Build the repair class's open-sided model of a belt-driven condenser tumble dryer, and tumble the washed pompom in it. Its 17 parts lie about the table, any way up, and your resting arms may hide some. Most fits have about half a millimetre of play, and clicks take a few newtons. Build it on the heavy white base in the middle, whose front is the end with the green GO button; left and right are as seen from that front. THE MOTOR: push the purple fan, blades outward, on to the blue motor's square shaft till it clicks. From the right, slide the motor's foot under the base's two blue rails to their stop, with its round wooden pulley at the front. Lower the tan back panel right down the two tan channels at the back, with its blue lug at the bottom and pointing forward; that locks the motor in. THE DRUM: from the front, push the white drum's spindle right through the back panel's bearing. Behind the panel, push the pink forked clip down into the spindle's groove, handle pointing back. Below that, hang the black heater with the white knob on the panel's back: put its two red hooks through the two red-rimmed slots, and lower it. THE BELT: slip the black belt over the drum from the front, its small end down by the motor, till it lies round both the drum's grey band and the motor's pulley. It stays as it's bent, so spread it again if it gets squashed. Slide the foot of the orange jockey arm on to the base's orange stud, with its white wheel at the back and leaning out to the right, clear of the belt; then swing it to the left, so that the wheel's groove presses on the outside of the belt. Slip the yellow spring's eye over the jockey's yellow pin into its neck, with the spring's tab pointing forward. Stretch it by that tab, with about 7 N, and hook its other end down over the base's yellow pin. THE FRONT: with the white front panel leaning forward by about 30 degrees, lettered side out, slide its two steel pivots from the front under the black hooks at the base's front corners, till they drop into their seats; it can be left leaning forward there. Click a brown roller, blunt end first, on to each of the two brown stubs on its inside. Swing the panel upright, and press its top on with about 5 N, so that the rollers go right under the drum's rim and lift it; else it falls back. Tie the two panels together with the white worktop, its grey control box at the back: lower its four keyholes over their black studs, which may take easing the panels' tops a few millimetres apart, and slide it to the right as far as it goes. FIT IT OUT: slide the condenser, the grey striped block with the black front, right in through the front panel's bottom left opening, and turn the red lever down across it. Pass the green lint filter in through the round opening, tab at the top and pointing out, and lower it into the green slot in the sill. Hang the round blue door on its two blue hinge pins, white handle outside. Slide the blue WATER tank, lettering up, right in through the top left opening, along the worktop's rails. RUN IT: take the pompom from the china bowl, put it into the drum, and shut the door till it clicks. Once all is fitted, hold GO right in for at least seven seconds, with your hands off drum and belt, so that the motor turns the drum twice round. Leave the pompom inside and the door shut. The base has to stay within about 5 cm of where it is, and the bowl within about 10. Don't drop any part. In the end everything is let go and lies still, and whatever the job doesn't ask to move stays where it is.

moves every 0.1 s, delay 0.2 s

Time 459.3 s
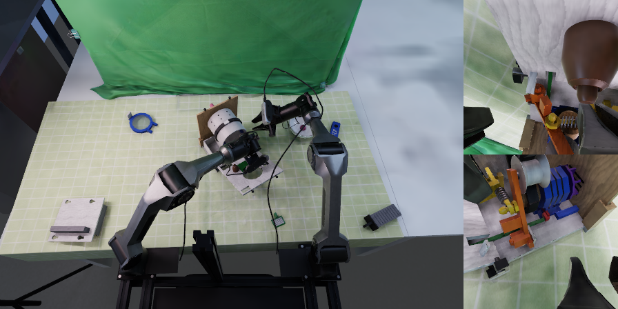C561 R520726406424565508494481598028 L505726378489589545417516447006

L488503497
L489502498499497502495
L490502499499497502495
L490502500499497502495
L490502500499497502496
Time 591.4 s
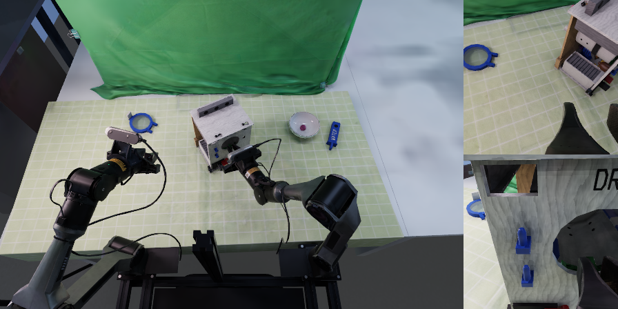C561 R498707368453525585588501548013 L441668340526568569595497468032

R528506495496505498500
R535510507495509497500
R529513509495508497500
R532516512494508496500
R536517515493509496500
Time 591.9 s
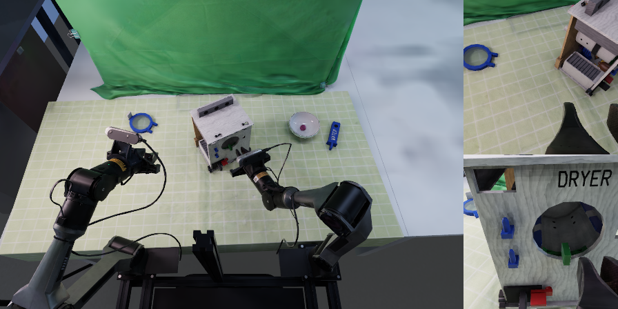C561 R507706367459527587590501543013 L441668340526568569595497468032

R541518518492510496500
R529516511493507496500
R529515509494507497507
R533515511494508497507
R541516514493510497500
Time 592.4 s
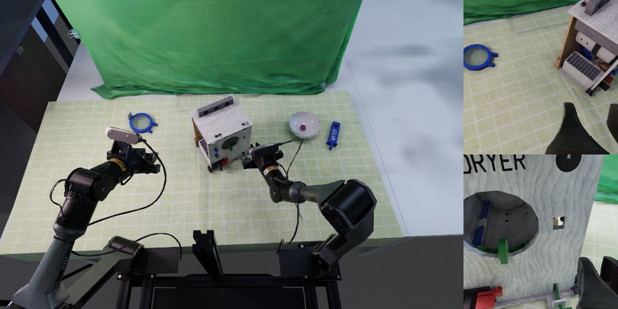C561 R520710373470534589595501531015 L441668340526568569595497468032

R529514509494507498500
R529514508493506498505
R533515509493507498505
R540516511492509498500
R528512507494507499500
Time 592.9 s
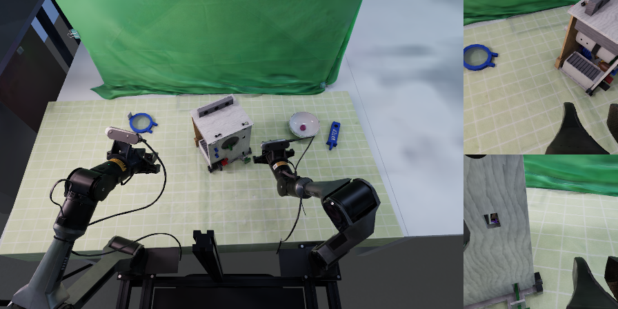C561 R534713378483540590598500519023 L441668340526568569595497468032

R528513506494507499505
R533514506494508499505
R542516508493510499500
R529515505494507499500
R529516503493506500500
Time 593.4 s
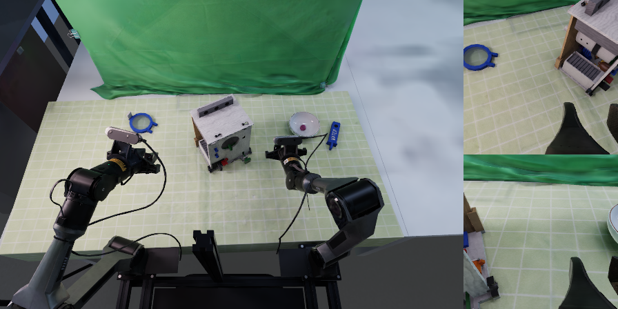C561 R548715382495544590600500506027 L441668340526568569595497468032

R534517502492508500500
R542519502491510500500
R530516501493507500500
R530517499493507501500
R534517498492508501500
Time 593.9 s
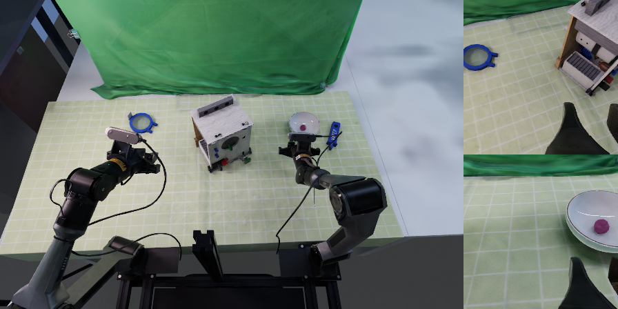C561 R562718384505549587600500494027 L441668340526568569595497468032

R542519497491510501500
R530516497493507501500
R530517495493507501500
R534517493492508502500
R538518492492510502500
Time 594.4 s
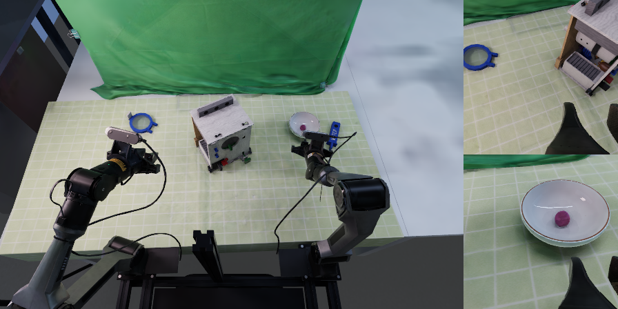C561 R574721384514554583599499484027 L441668340526568569595497468032

R529516493493508502500
R524515493494506502500
R523514492494506502500
R522514492494506502500
R518513492495505502500
